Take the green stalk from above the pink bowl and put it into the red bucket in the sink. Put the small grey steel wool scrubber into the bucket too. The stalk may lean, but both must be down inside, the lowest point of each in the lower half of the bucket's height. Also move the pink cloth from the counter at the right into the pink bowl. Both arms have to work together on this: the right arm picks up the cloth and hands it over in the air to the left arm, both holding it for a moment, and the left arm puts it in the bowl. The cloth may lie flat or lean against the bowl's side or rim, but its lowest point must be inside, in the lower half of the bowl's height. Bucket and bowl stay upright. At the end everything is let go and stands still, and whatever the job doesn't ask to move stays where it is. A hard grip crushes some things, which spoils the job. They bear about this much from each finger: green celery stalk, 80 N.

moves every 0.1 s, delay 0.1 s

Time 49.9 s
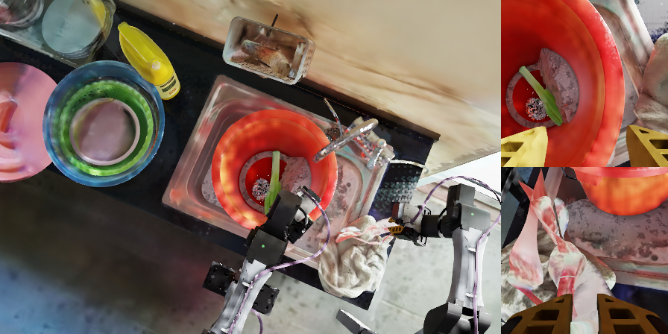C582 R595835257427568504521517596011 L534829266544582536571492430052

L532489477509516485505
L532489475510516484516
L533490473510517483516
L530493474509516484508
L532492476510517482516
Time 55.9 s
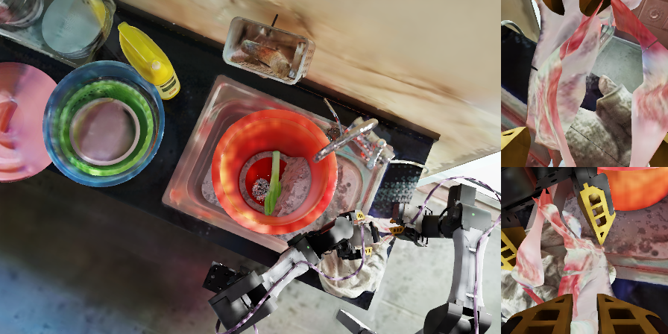C582 R596836257428570503521518596011 L582850252582555514519496402063

R495497502501500503490 L519467499506505487460
R494497502501499503490 L519467499506506487460
R493496500500499503490 L518467501506505487474
R492496500500499503490 L518467503507504487491
R492496500500499503490 L517467504507504487492
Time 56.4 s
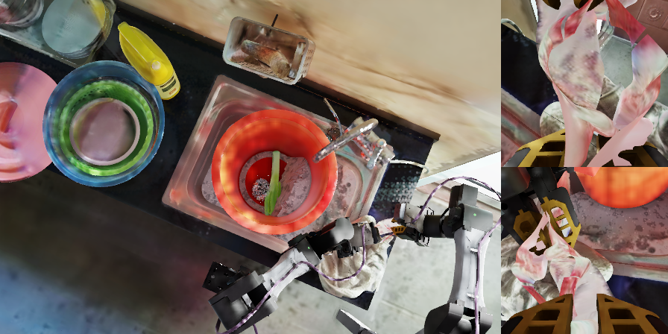C582 R597836257429570504522516596011 L582851251582555513518496402009

R492496500500499503490 L517467504507504487492
R492496500500499503490 L517467504507504487492
R492496499500499503490 L517467504507504487492
R492496500500499503490 L517467504507504487492
R492496500500499503490 L517467504507503487492
R492496499500499503490 L517467504507503488492
R492497499500499503490 L516468504507503488492
R492497499500499503490 L516468504507503488492
R493497499500499503490 L516468504506503488492
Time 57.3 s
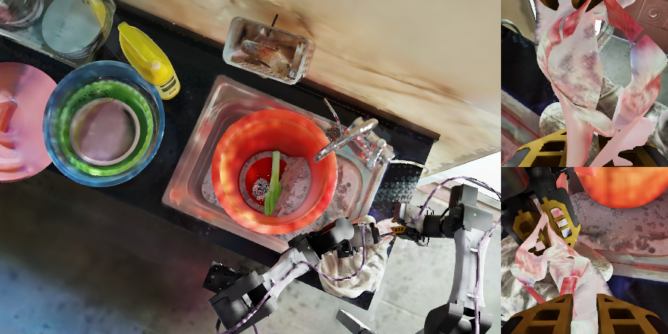C582 R597836257429570504522516596011 L582851251583555512518496402008

R492497499500499503490 L516468504506503488540
R492497499500499503490 L516468504506503488540
R493497500500499503490 L517467504507503487540
R494498500 L514472504506502489532
R494498500 L513474506506500490525
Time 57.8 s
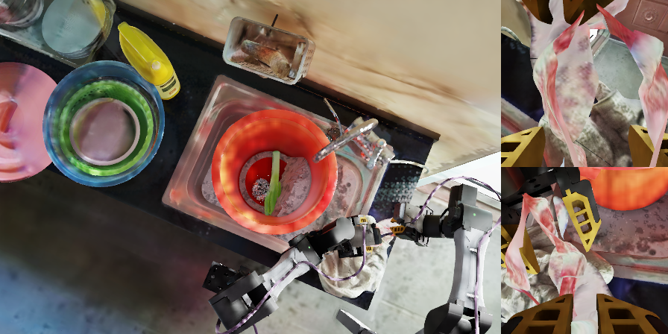C582 R596836257428569504522517596011 L584849250584553511515496401060

R494498500 L512475505505500490510
R494497500 L508481503504500493500
R494497500 L505486501503501494500
R494497500 L505488501503501495500
R494497500 L507487502503501495500
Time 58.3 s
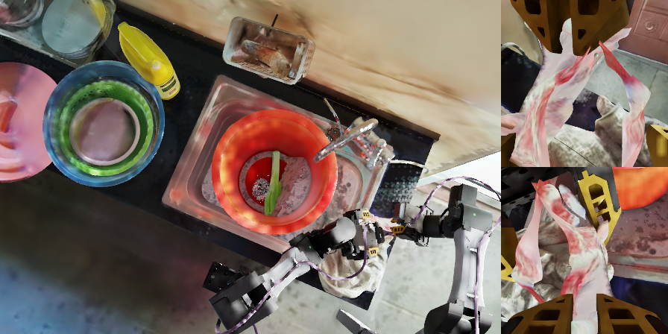C582 R596836257428570504522517596011 L586846252586549512515498401078

R494497500 L509486503503501496500
R494497500 L511485504503501496500
R494497500 L510488502502501496500
R497499501 L504498499
R501501503 L499509495
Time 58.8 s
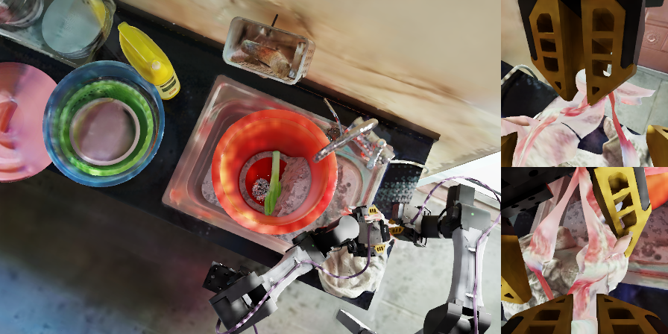C582 R594835256427568503521519596010 L589839254589543514516501401078

R501501503 L498508495
R501501503 L498509495
R501501503 L498508495
R501501503 L498508495
R501501503 L498509495
R501500503 L498508495
R501501503 L498508495
R501500503 L498508495
R501500503 L498509495
R501500503 L498508495
R501500503 L498508495
R501500503 L498508496
R501500503 L498508496
R501500502 L498508496
R501500502 L498508495
R501500502 L498508495
R501500502 L498508496
R501500502 L498508496
R501500502 L498508496
R501500502 L498508495
R501500502 L498508495
L498508496
L498508495
L498507495
L498507495
L498508495
L498507495
L498507495
L498508495
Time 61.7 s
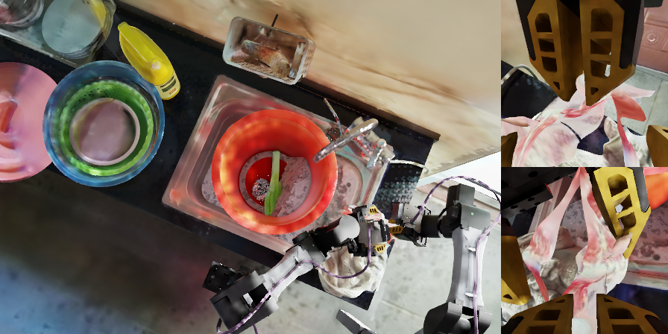C582 R595835257427568503521518596010 L589840254589543515516501401078

L498508495
L498508495
L498508495
L498508495498501502500
L498508495
L495507496
L492507497
L490506497498501502500
L490506497498501502460
L491506497498501502460
R499498499 L492507494498502503460
R493496496497500503491 L493506493498502503460
R492495497498500504491 L493507492498502503463
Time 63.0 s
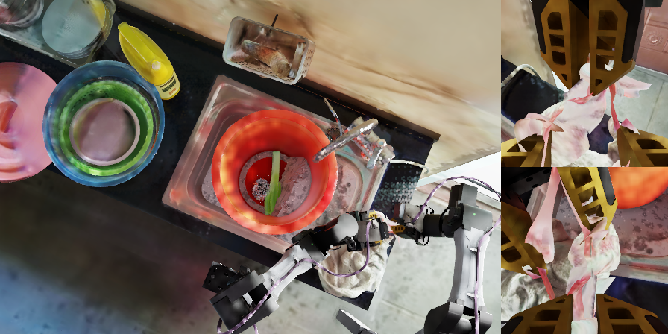C582 R597837258429570505521515597010 L589840256589542516517501401034

R490494497498500504491 L493507491498502503469
R490494497498500504491 L493506491498503503470
R490494497498500504491 L493507491498503503470
R490494497498500505491 L493506491498503503490
R490494497498500505491 L493506491498503503490
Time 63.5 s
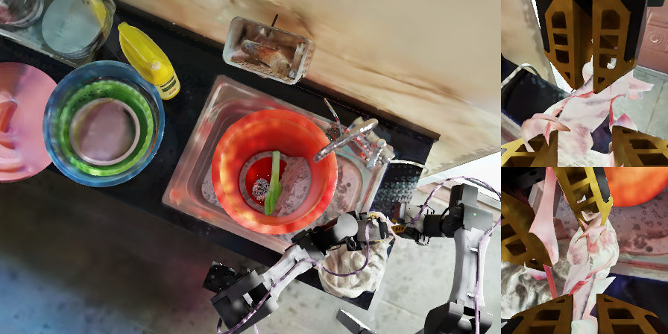C582 R597837258430571505521515597010 L589840256589542516517501401030

R490494497498500505491 L494506491498503503490
R490494497498500505491 L494506491498503503490
R490494497498500505491 L493506491498503503490
R490494497498500505491 L494506491498503503490
R490494497498500505491 L494506491498503503490
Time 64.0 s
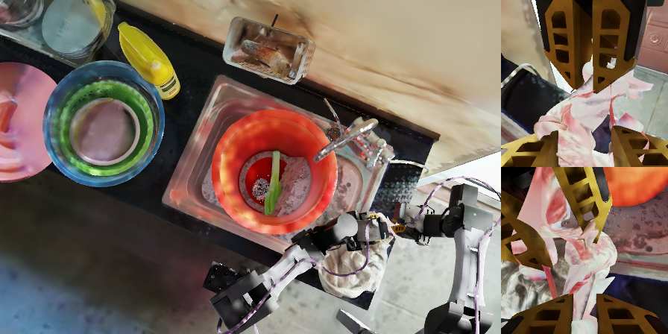C582 R597837258430571505521515597010 L588840256589542516517501401029

R490494497498500505491 L494506491498503503490
R490494497497500505491 L494506491498503503490
R490494497497500505491 L494506491498503503490
R490494497497500505491 L494506491498503503490
R490494497497500505491 L494506491498503503490
R490493497497500505491 L494506491498503503490
R490494497497500505491 L494506491498503503490
R490493497497500505491 L494506491498503503490
R490493497497500505491 L494506491498503503490
R489493497497500505491 L494506491498503503490
R489493497497500505491 L494506491498503503490
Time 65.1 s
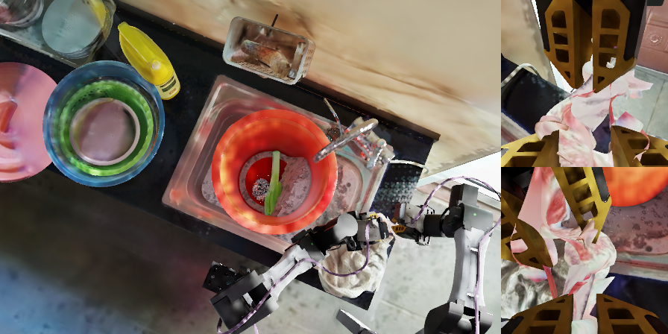C582 R597837258430571505521514597010 L588840256589543516517501401028

R489493497497500505491 L494506491498503503490
R489493497497500505491 L494506491498503503490
R489493497497500505491 L494506491498503503490
R489493497497500505491 L494506491498503503490
R489493497497500505491 L494506491498503502490
R489493496497500505491 L494506491498503503490
R489493497497500505491 L494506491498503503490
R489493496497500505491 L494506491498503503490
R489493496497500505491 L494506491498503503490
R489493496497500505491 L494506491498503502490
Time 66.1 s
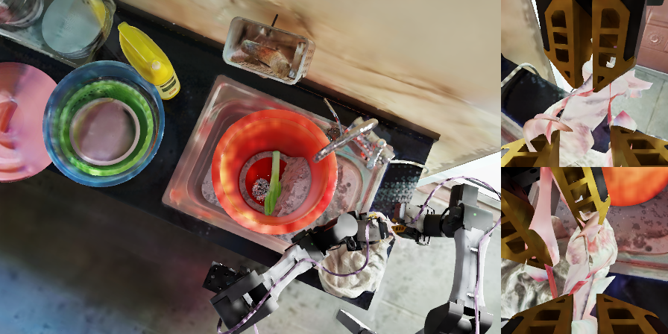C582 R598837258430571505521514597010 L588840256589543516517501401027

R489493496497500505491 L494506491498503502490
R489493496497500505491 L494506491498503502490
R489493496497500505491 L494506491498503502490
R489493496497500505491 L494506491498503502490
R489493496497500505491 L494506491498503503490
R489493496497500505491 L494505491499503502490
R489493496497500505491 L494506491498503502490
R489493496497500505491 L494506491498503502490
R489493496497500505491 L494505491499503502490
R489493496497500505491 L494505491498503502490
R489493496497500505491 L494505491498503502490
R489493496497500505491 L494505491499503502490
R489493496497500505491 L494505491499502502490
R489493496497500505491 L494505491498502502490
R489493496497500505491 L494505492498502502490
R489493496497500505491 L494505492499503502490
R489493496497500505491 L494505491499503502490
R489493496497500505491 L494505491499503502490
R489493496497500505491 L494505492499503502490
R489493496497500505491 L494505492499502502490
R489493496497500505491 L494505492499503502490
R489493496497500505491 L494505492499502502490
R489493496497500505491 L494505492499502502490
R489493496497500505491 L494505492499502502490
R489493496497500505491 L494505492499502502490
R489493496497500505491 L494505492499502502490
R489493495497500505491 L494505492499502502490
R489493495497500505491 L494505492499502502490
R489493495497500505491 L494505492499502502490
R489493495497500506540 L494505492499502503490
R489493495497500505540 L494505492499502502490
R490494495496500504540 L494505492499502502490
R498499493495500500527 L492505499
R505501492495501498520 L491505502500498503490
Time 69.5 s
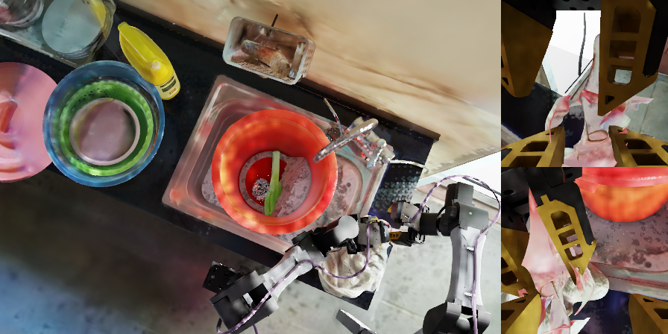C582 R593835259425566506519513597061 L589840253590542512513500401025

R507502492494501497508 L491505503500498503490
R507503492494501497500 L491505503500497503490
R507503491494501497500 L491505503500497503490
R507503491494501497500 L491506504500497503490
R520499491496509496500 L491505504500497503490
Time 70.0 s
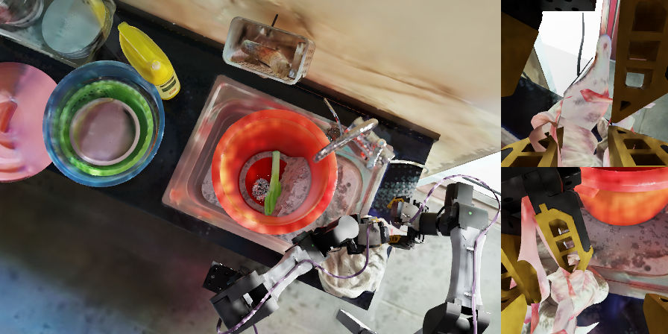C582 R593834259424565506519513597074 L589840253590542511512500401024

R532495492497516495500 L491506504500497503490
R536493489498520495500 L478498501501494505490
R537489488500521494500 L466489499502490507490
R532487489502519494500 L454484497503487509490
R524490491501514494500 L459493500502487511490
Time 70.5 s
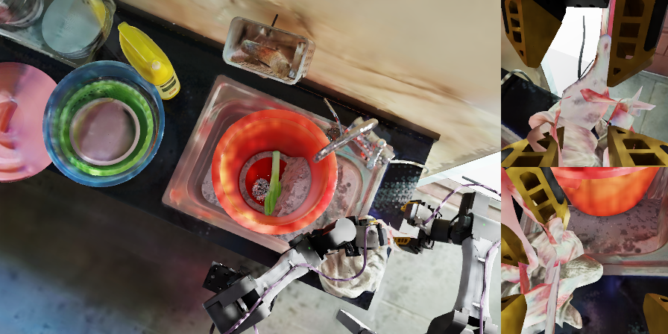C582 R601832258426565518535514593074 L586834251591540513513501401024

R525495490501514493500 L456502501501485514490
R528498487500516493500 L453505502501484516490
R529496483500518493500 L446502502501482517490
R525493486501515493500 L454504504501484515490
R524492486501515493500 L452505508501483516490
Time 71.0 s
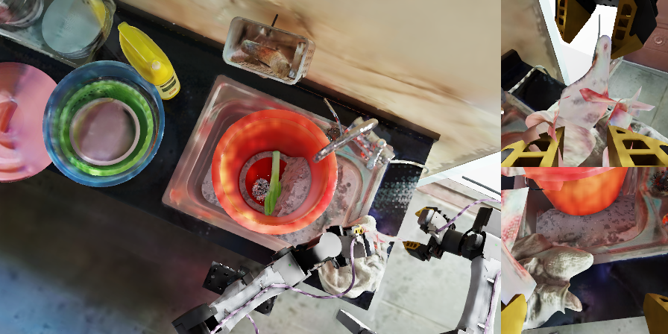C582 R607829255431564532550511586074 L574825248588542523523507403023

R525494485500516493500 L450504512501483517490
R528495481500518494500 L444496514503481516490
R525495484500515493500 L452495514503484513490
R524495485501516493500 L450498519503483513490
R524496484500517494500 L446503522502482515490
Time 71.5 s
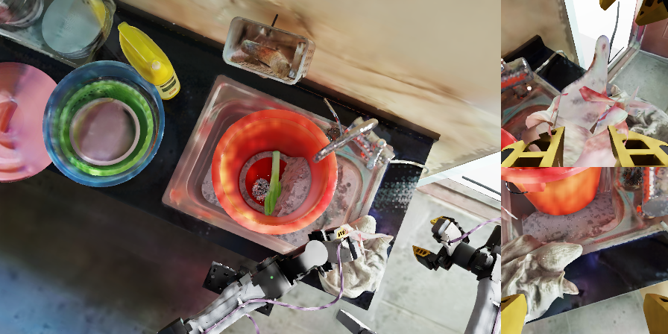C582 R613825250438564545563507577074 L562820248581547534532512406023

R527496481500519494500 L441501523503481516490
R525495485500516494500 L450499517503485513490
R525495485500516493500 L450498516503486513490
R525496484500517494500 L447500516502486514490
R528497481500519494500 L443498516502485514490
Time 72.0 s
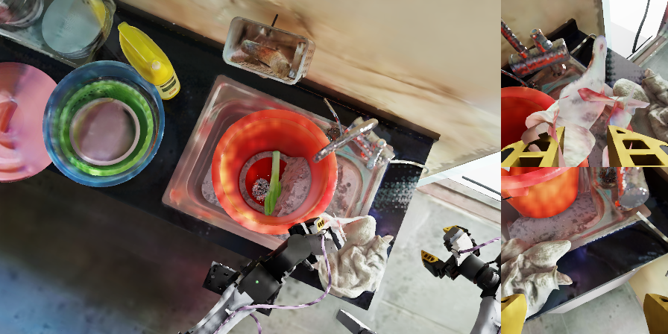C582 R619822246446563556575505566074 L548816256571552548545520413023

R524497484500516494500 L455499508501489511490
R518499489499512494500 L456499504500491511490
R512503493498508494500 L454501504499491511490
R511505494497507495500 L447497508500489511490
R510505493497506495500 L459499502499492509490
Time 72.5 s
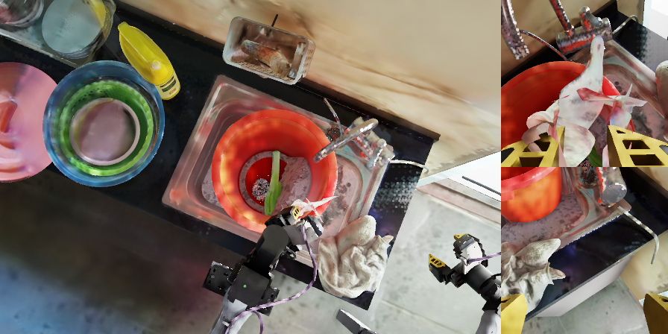C582 R623820243453562563581503558074 L532812264557554562557529423023

R510505493498506494500 L462500499499494509490
R510505493498506494500 L461501498498493510490
R510504493498506494500 L453500502498490510490
R511503493498505494500 L463502499497493509490
R510503493498505494500 L465505499495494510490
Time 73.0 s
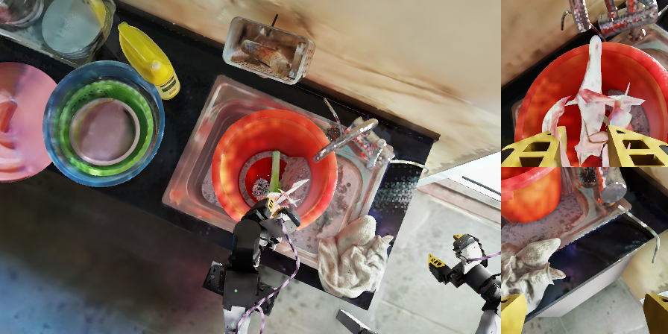C582 R623820243453562563582504557074 L517807270544553572564538433023

R510503493498505494500 L463506499494494512490
R510503493498505494500 L455504502494490514490
R510503493498505494500 L466506498494493511490
R510503493498505494500 L467507496494493511490
R510504494498505494500 L463507496494491511490
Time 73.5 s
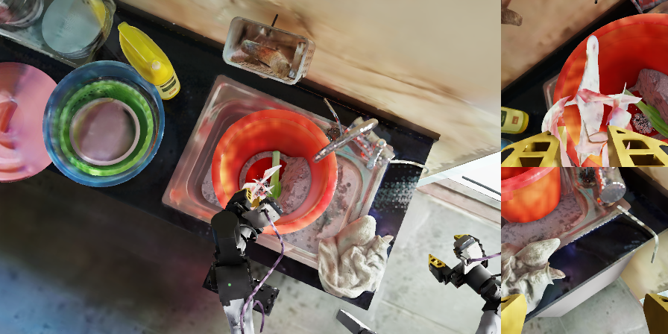C582 R623820243454562563582503557074 L503805275530556577564548440023

R508504496497504495500 L455504500494489513490
R506505498498503497500 L465505497494491510490
R505504499498502498500 L464506497494491511490
R504504499498502498500 L459506497494489512490
R504503499498502498500 L450503500495486514490
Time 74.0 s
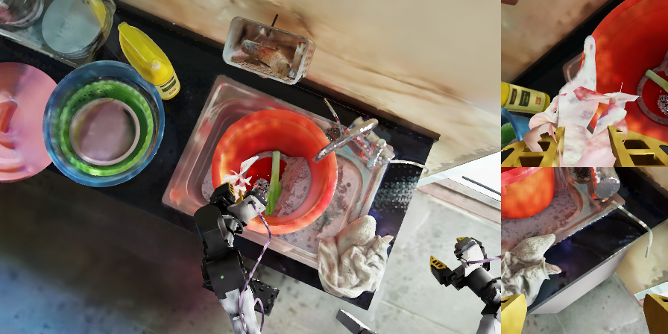C582 R625820242457564564584501555074 L491804279517559579563555445023

R504503499498502498500 L459503499495487512490
R504503499 L458502500496487513490
R504503499 L454500503498486514490
R504503499 L445496505499484516490
R503503499 L454496503499486514490
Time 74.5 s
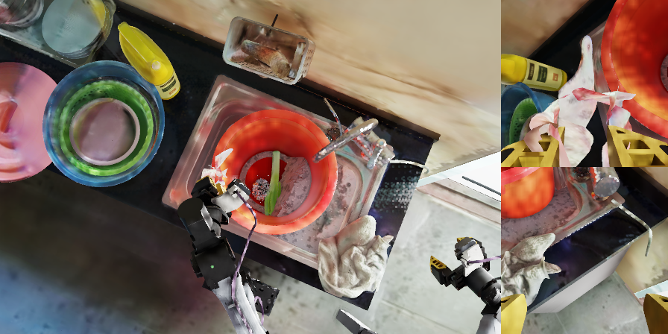C582 R625820242457564564584501555074 L478805283502562579561561450023

R503503499 L454495503499486514490
R503502499 L452495504499485515490
R503502499 L444494507499483516490
R502501499 L453495503499485513490
R502501499 L452495503498487512490
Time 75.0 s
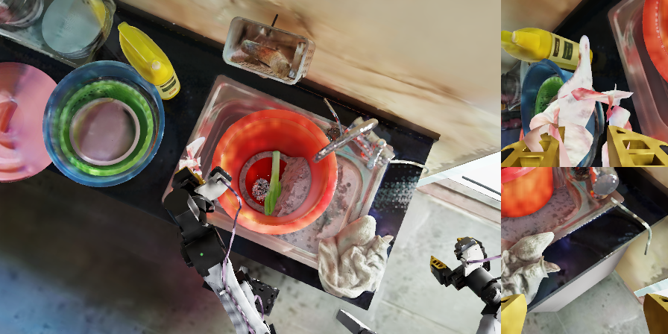C582 R625821242458565564584501554074 L464805289486560579558570457023

R502501499 L450493504497488510490
R502501499 L444494508495488510490
R502501499 L454496504495490508490
R502501500 L456498503495490508490
L455497503495490508490
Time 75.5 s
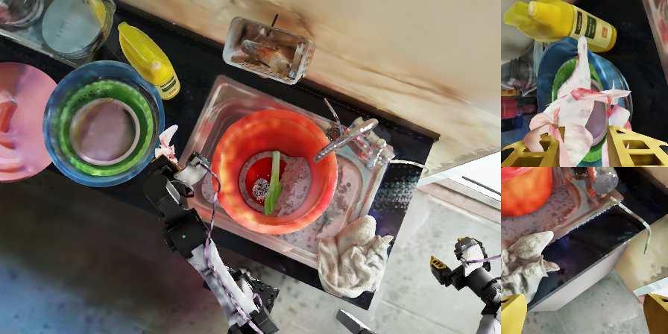C582 R625821241459565564584501554074 L450805296477560577555573460023

L448497507494489509490
L455499502494490507490
L455500502494489507490
L454500502494489507490
L447499506494489508490
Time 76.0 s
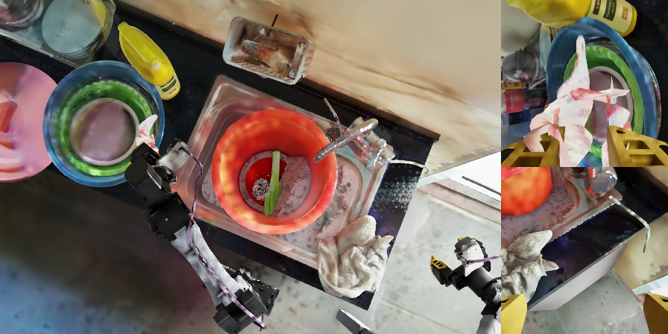C582 R626821241459565564585500553074 L438805304471560574552575459023

L455501501494489507490
L454502500493489507490
L453501501493489507490
L447500504493488507490
L455504497492488506490
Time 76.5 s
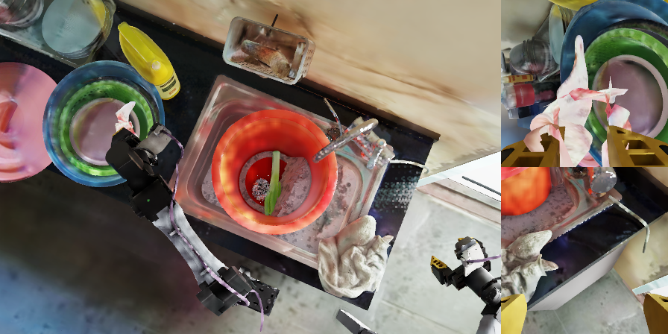C582 R626821241460565564585500553074 L424804313464560572548578460023

L456511496491488506490
L455515497491488506490
L449518501491487507490
L456516496492488506490
L460522493491489503490
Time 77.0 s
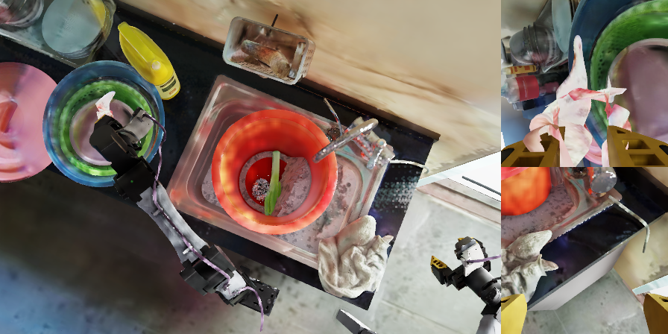C582 R626821241460565564585500553074 L412809320457561567546578459023

L463526493491491501490
L461531495490491500490
L467530491490492499490
L473536488490492498490
L476539486489492498490
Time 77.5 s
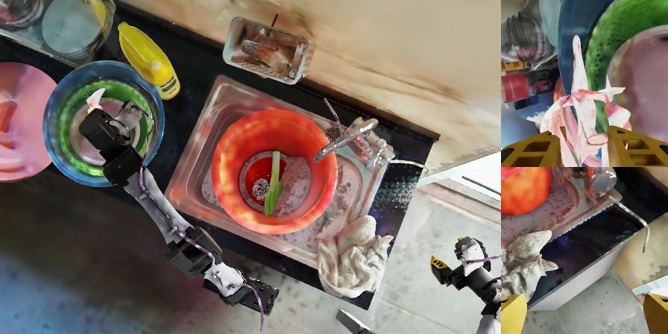C582 R626821241460565564585500553074 L404819326457564563548576455023

L476543488489492497490
L477537487490492498490
L477539487490492498490
L476538488491492499490
L475540489491493499490
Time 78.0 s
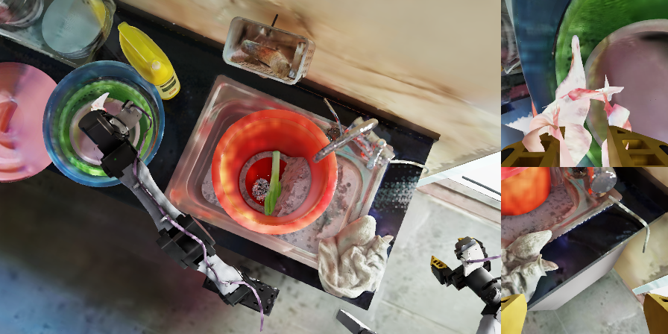C582 R626821241460565564585500553074 L402833328461571558552570450023

L476536488491493499490
L478533486491493499490
L478526486492493500490
L478523485492493500490
L479522485492493500490
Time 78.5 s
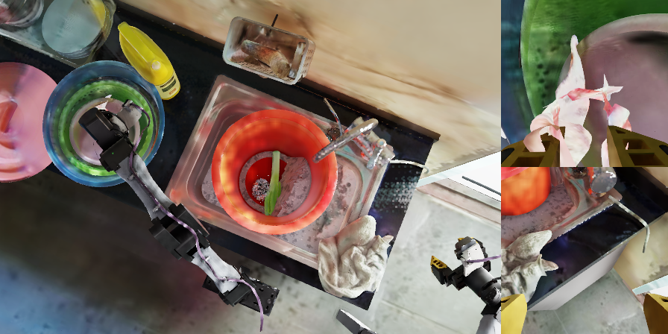C582 R626821241460565564585500553074 L400845331463575555554566447023

L480521483492493500490
L481520481492493500490
L482518481492493500490
L481516481492493500490
L481516481492493500490
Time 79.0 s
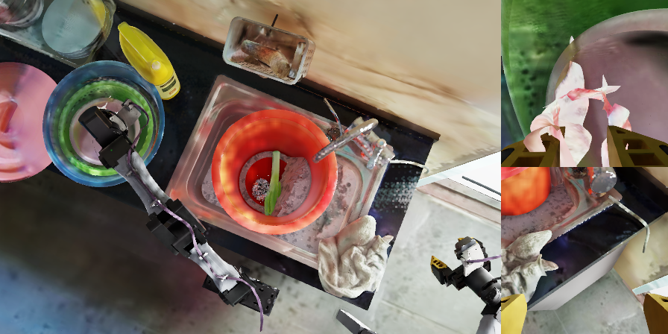C582 R626821241460565564585500553074 L398850333464576554555564447023

L482519481492493500490
L484518479492493500490
L485517478492493500490
L485516478492493500490
L485516478492493500490
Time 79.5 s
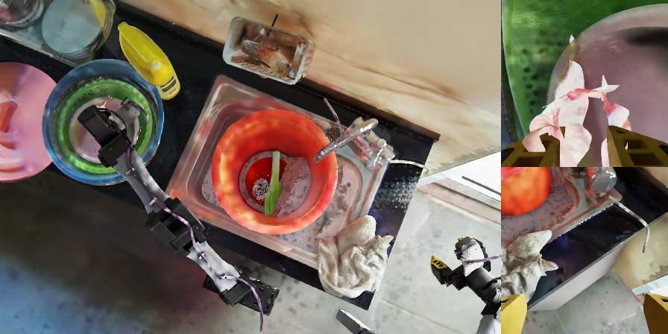C582 R626821241460565564585500553074 L397851333464576554555565447023

L485516478492493500490
L485516478492493500490
L485516478492493500490
L486515479492494500490
L488515480492494500490
L491512483493495499490
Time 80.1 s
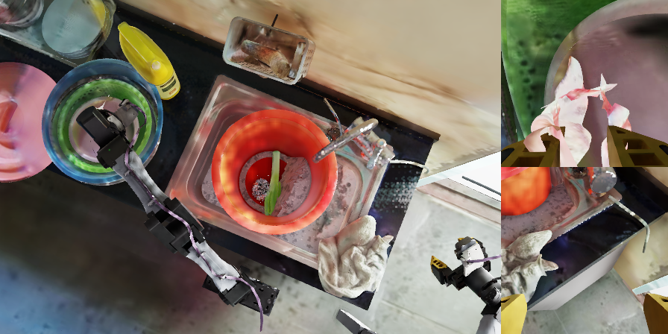C582 R626821241460565564585500553074 L396852332462576553555564447023

L495510486494496499490
L496510487494496499490
L497510487494497499490
L497510487494497498490
L497510487494497498490
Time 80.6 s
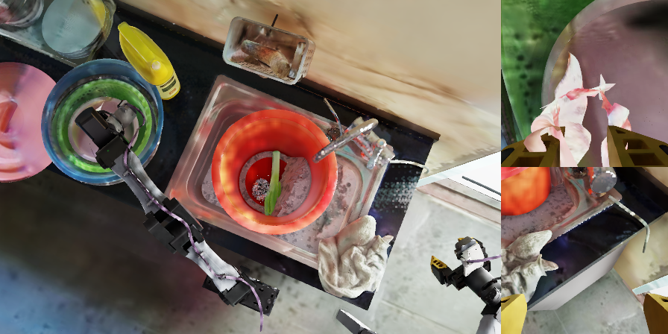C582 R626821241460565564585500553074 L395852331461576552555564447023

L497510487494497498490
L497509487494497498490
L498509487494497498490
L497509487494497499490
L497509487495497499490
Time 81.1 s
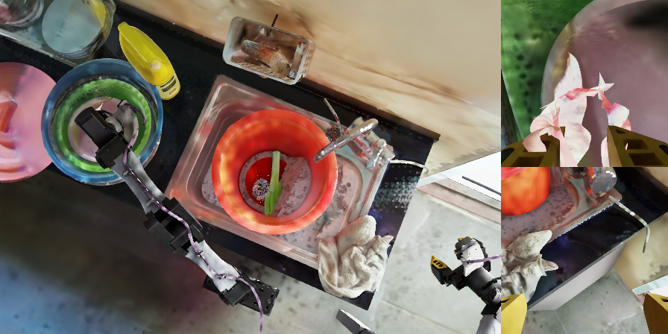C582 R626821241460565564585500553074 L395852331462577552556564447023

L498509487495497499490
L498509487495497499490
L498509487495497498490
L498509487495497498490
L498509488495497498490
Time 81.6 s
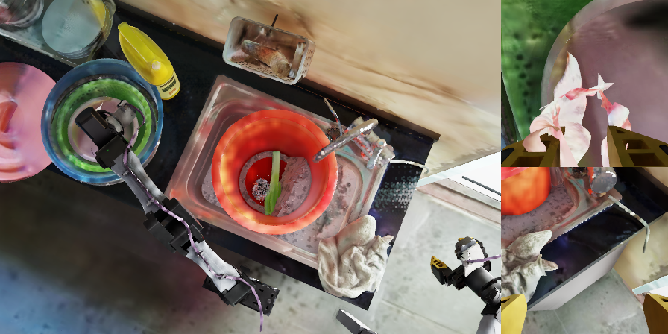C582 R626821241460565564585500553074 L394852331461577551556564447023

L498509488495497498490
L498509488495497498490
L498509488495497498490
L498509488495497498490
L498509488495497499490
L499508489495497499490
L499508489495498498490
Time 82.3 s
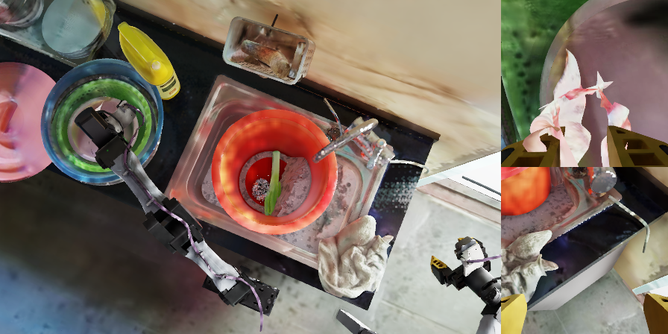C582 R626821241460565564585500553074 L394853331461577551556564447023

L499508490496498498490
L499508490496498498490
L500508491496498498490
L501508492496499498490
L502508493496499498490
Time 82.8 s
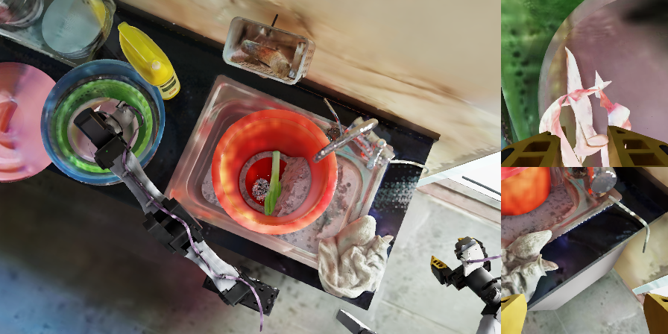C582 R626821241460565564585500553074 L394853330461577550556563447023

L502508493496499498490
L501508493496499498490
L501508493497499498490
L502508493497499498490
L502508494497499499490
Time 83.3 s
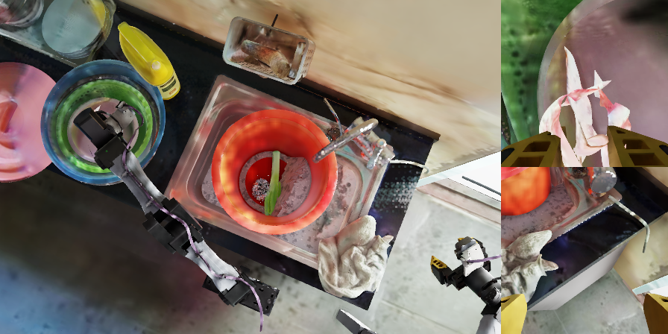C582 R626821241460565564585500553074 L393853330461577550556563447023

L502508494497499499490
L502508494497499498490
L502508494497499498490
L502508495497499498490
L502507495497499498490
L502507495497499498490
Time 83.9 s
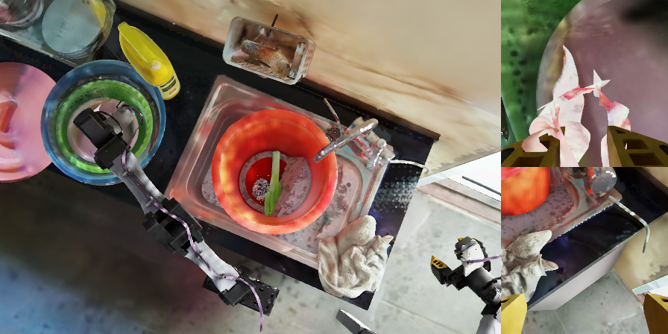C582 R626821241460565564585500553074 L393853330460578549557563447023

L502507495497499498490
L502507495497499499490
L502507495
L502507495
L502507495
L502507495
L502507496
L502507496
L502507496
L502507496
L502507496
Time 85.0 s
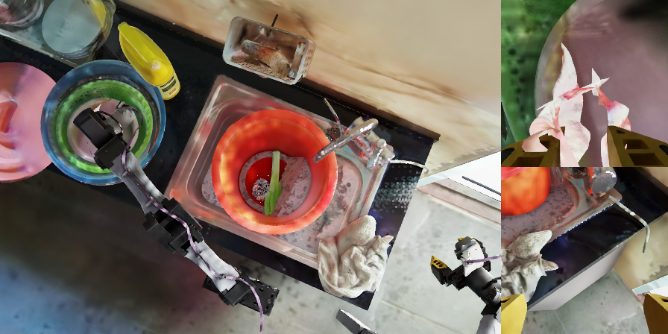C582 R626821241460565564585500553074 L393853329460578548557562446023

L502506496
L502506496
L502506497
L502506497
L502506497
L503506497
